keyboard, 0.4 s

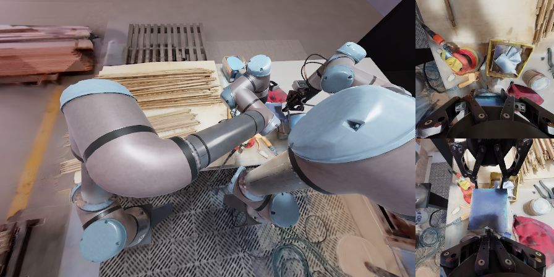R 448 578 413, -17 98 -8, -9 6 99, 0. L 310 593 403, 40 92 4, -9 0 100, 67. Camera 751, 6 92 38, 100 -6 0

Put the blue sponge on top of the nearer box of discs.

R> d69 f2 s17 e7 j1 L> d69 f1 s2 e7 l2
